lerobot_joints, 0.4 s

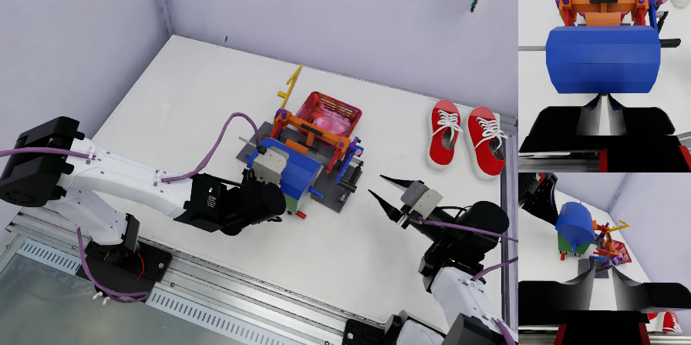R joints -9 62 15 46 -74 -30, 267 -185 178, 42 91 -1, 79 -36 50, 35. L joints -70 81 43 -10 -48 -38, 213 33 107, 85 -19 -49, -22 -98 0, 10. Camera -153 -67 800, 50 17 -85, 33 -94 1
{"right_j1.pos": -8.9, "right_j2.pos": 62.1, "right_j3.pos": 15.1, "right_j4.pos": 46.4, "right_j5.pos": -73.7, "right_j6.pos": -30.4, "right_grip.pos": 40, "left_j1.pos": -70.3, "left_j2.pos": 80.6, "left_j3.pos": 43.5, "left_j4.pos": -9.6, "left_j5.pos": -47.7, "left_j6.pos": -38.0, "left_grip.pos": 11}

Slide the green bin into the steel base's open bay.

{"right_j1.pos": -8.9, "right_j2.pos": 62.1, "right_j3.pos": 15.1, "right_j4.pos": 46.4, "right_j5.pos": -73.7, "right_j6.pos": -30.4, "right_grip.pos": 41, "left_j1.pos": -70.5, "left_j2.pos": 81.1, "left_j3.pos": 44.1, "left_j4.pos": -9.4, "left_j5.pos": -47.7, "left_j6.pos": -37.9, "left_grip.pos": 0}
